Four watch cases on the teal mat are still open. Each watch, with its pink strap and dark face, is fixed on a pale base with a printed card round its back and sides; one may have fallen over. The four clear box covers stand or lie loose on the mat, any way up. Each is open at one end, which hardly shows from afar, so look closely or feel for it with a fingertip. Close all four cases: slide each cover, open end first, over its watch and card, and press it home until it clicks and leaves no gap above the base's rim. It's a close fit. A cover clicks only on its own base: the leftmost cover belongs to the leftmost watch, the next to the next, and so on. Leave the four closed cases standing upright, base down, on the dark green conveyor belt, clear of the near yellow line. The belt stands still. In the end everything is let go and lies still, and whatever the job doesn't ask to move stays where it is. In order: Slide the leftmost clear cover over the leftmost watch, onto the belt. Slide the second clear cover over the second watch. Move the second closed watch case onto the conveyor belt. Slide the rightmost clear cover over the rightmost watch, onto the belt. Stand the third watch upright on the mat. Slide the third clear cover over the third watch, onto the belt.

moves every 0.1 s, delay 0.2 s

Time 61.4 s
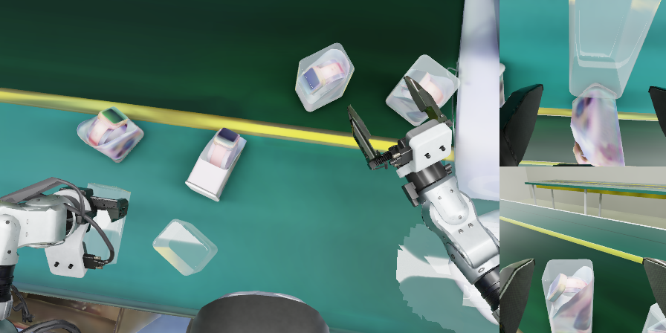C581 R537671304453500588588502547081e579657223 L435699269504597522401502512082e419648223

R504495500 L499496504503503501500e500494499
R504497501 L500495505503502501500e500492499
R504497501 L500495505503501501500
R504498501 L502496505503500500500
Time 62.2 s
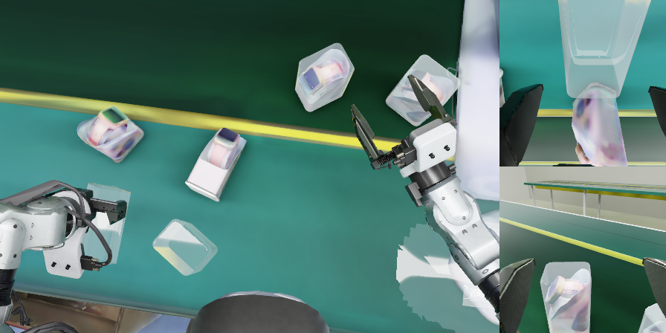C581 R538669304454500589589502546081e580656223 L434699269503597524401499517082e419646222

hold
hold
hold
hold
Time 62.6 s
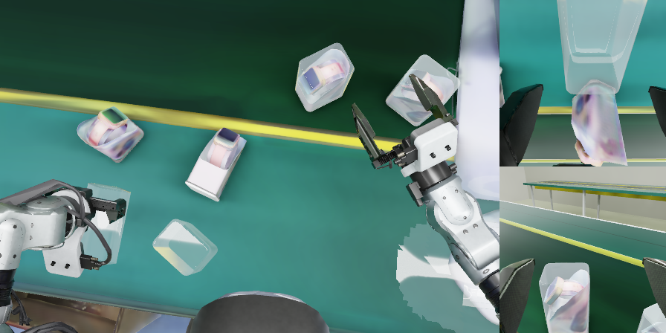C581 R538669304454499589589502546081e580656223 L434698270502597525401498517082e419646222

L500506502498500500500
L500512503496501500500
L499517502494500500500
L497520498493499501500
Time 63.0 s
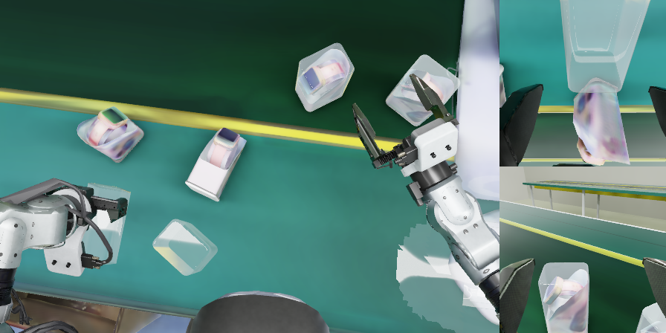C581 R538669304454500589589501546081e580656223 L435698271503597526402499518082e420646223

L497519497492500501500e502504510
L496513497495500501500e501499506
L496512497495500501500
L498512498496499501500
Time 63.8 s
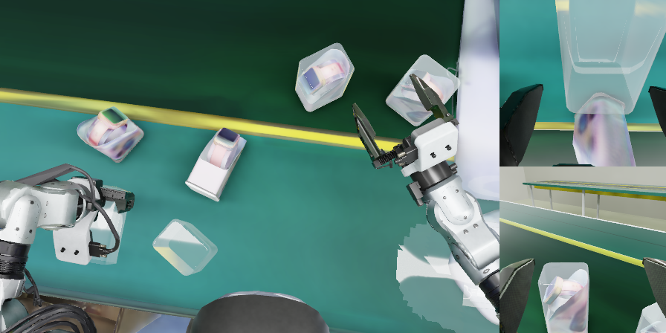C581 R538669304454500589589501546081e580656223 L435705272504598517402501518082e421650229

L498508500497501501500e502496506
L498508499497500501500
L499509498497500501500
L500506501
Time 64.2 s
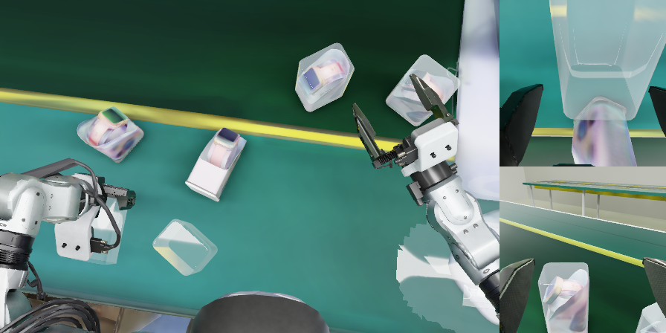C581 R538669304454500589589501546081e580656223 L435708273503599514402500518082e422650232

L499505501498501501500
L499505502
L500505502e502497506
L500505501498500501500e501496505
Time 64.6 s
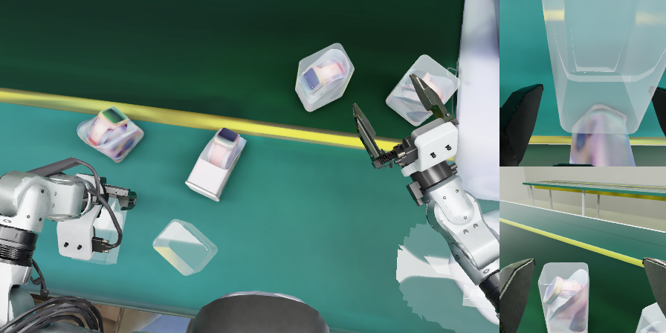C581 R538669304454500589589501546081e580656223 L435710273503599512402500518082e422651233

L499505501
L500507499
L500506500498500500500
L501505502
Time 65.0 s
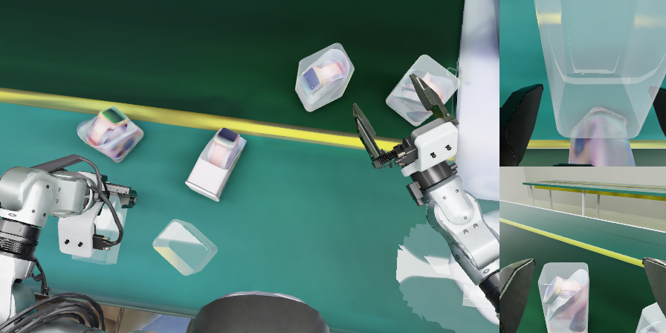C581 R538669304454500589589501546081e580656223 L435711273502599510402500518082e423650234

L500504502
L500502501499501500460
L500501501500501500460
L501500501500501500472e500496502
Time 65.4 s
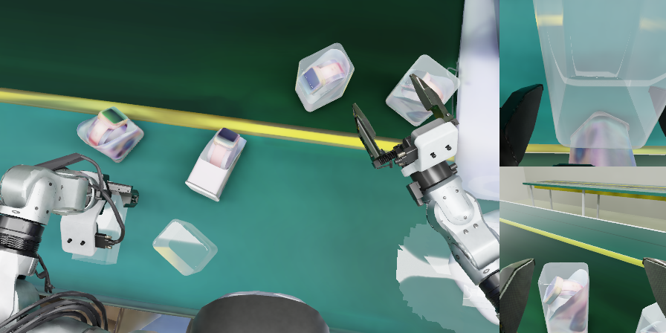C581 R538669304454500589589501546081e580656223 L435712273502600509401501517075e423651235

L500500501500501501488
L500501500499501501488
L501501499499501500488
hold
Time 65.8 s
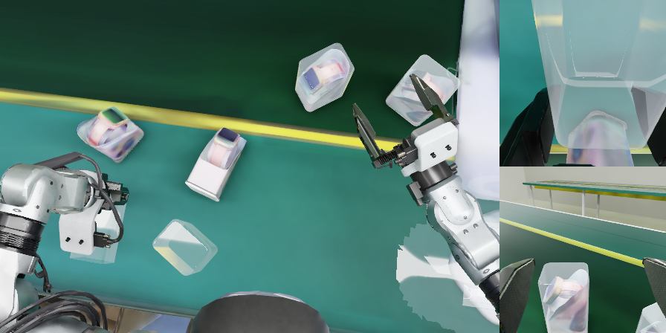C581 R538669304454500589589501546081e580656223 L434712274501600509402499518054e423650235

L502500500
hold
hold
L501488500
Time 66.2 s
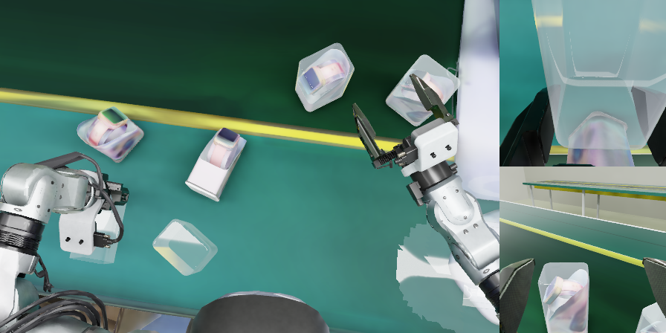C581 R538669304454500589589501546081e580656223 L434712274501600509402499518054e423650236

L501475500
L505464501504502493490
L508460502508504487490
L511460505512506483490
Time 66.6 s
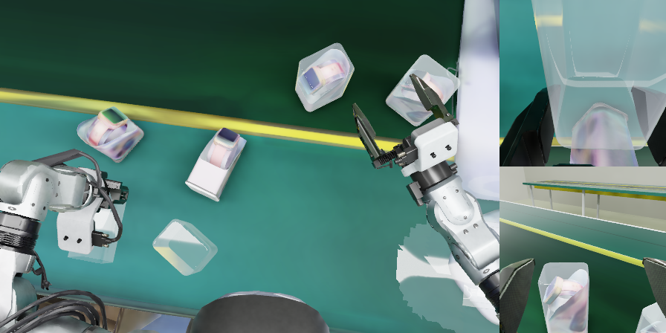C581 R538669304454500589589501546081e580656223 L435708274503600509402501519054e423648235

L512462507513507483490
L512463509514508483490
L512463511515509484490
L510464513516509484490
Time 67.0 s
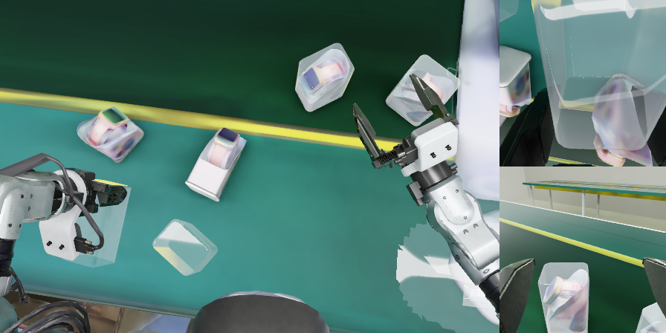C581 R538669304454500589589501546081e580656223 L439695274524595518405520525054e421641229

L509465515516509485490
L506466518517509485490
L504467520517508486490
L499468520518507487490
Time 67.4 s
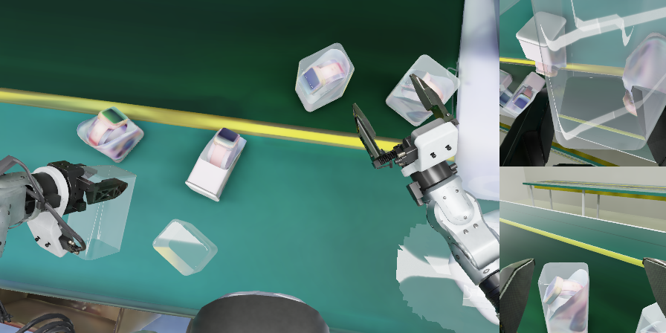C581 R538669304454500589589501546081e580656223 L444684277546584528414534539054e421635225

L498470518518507488490
L497470517519506489490
L497470517520506489490
L497470516521505489490
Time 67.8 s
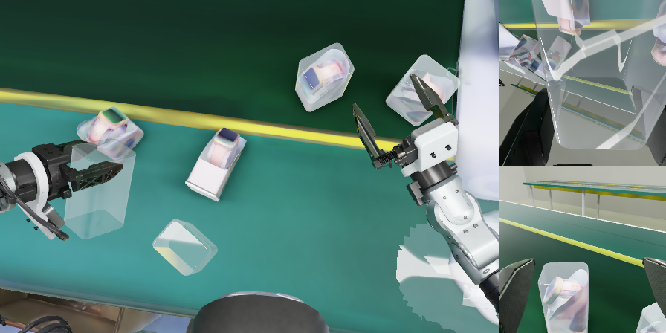C581 R538669304454500589589501546081e580656223 L446673284564567538426540554054e422634224

L499469515521504489490
L500470514522503490490
L500470513523502491490
L499473513524501493490
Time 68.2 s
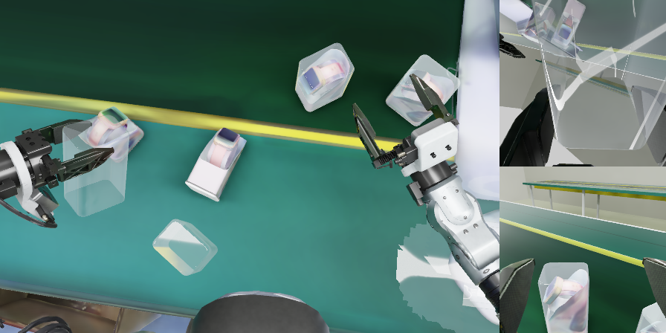C581 R538669304454500589589501546081e580656223 L446664289575548546435536568054e422634224

L499476512524500494490
L497482511522498496490
L496487509520496498490
L495490508517496499490
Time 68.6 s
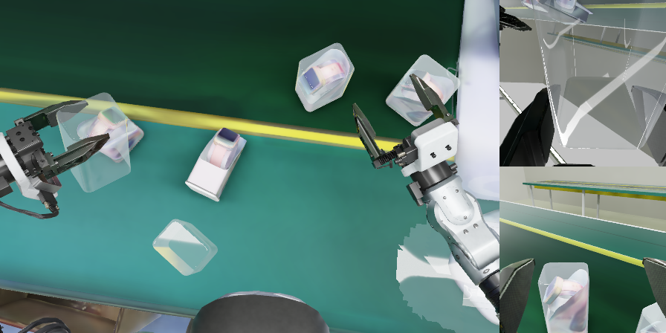C581 R538669304454500589589501546081e580656223 L447657292580528553440523577054e422634223

L496492505512496500490
L496494505512496500490
L495497504513495500490
L494497505516494500490
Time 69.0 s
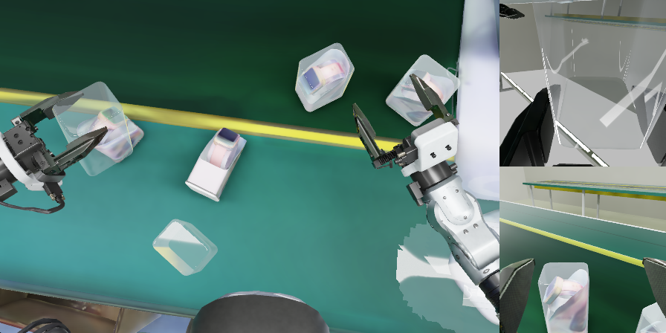C581 R538669304454500589589501546081e580656223 L447655294579517559439511579054e421635223

L495497504511495500490
L495497503511495501490
L494497502511494501490
L494499502513493501490
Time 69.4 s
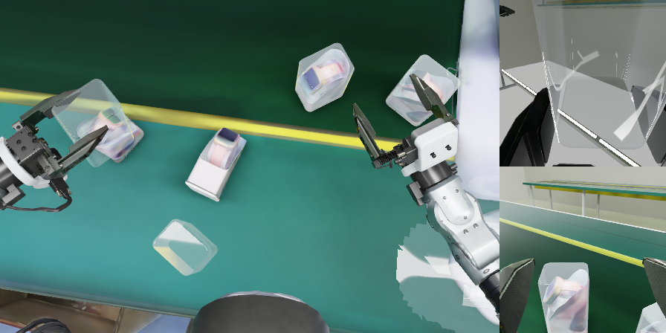C581 R538669304454500589589501546081e580656223 L446655295577508563436501577054e421636223

L494497502512494501490
L494498501512494501490
L494498500511493502490
L494499499511493502490
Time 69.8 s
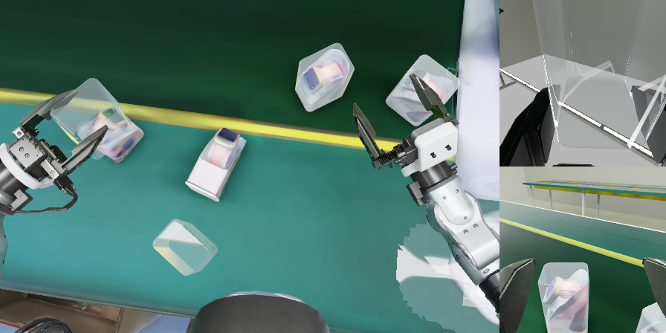C581 R538669304454500589589501546081e580656223 L445656295573500568432492573054e421637224

L495498499511494503490
L496498500508496502490
L497498500504497502490
L497498501502498501490
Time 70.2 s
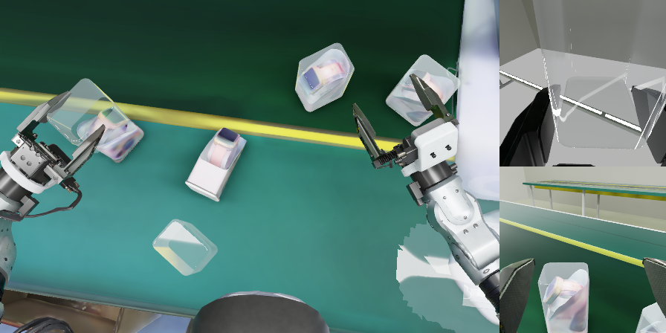C581 R538669304454500589589501546081e580656223 L444656295569493572428483567054e420639224

L497498501
L497497501
L497497501
L497498501
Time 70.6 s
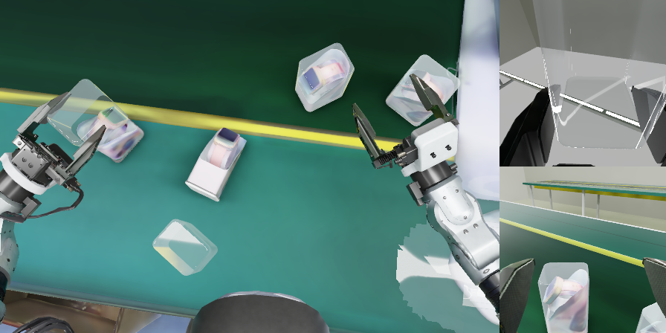C581 R538669304454500589589501546081e580656223 L444656295568491573427482566054e420640224

L498498500
L499498500
hold
hold
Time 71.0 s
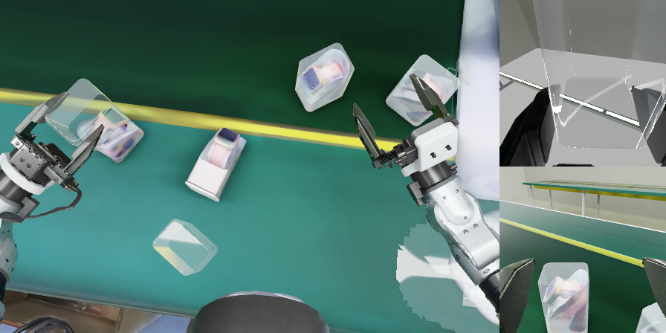C581 R538669304454500589589501546081e580656223 L443656295568492573427481566054e420640224

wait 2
L500503498501500501490
L498505497
L498508498
L498512499
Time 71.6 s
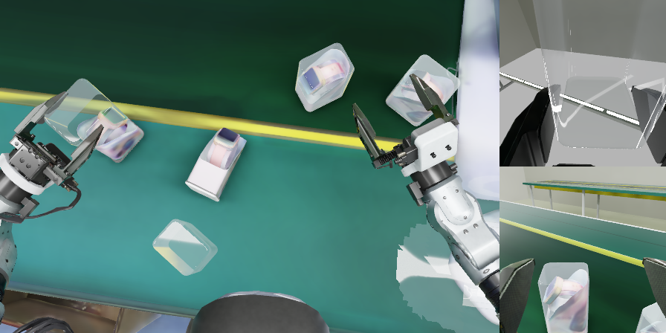C581 R538669304454500589589501546081e580656223 L443656295568491573427480565054e420640224

L500512499
L500510499
L500508499
L499508500
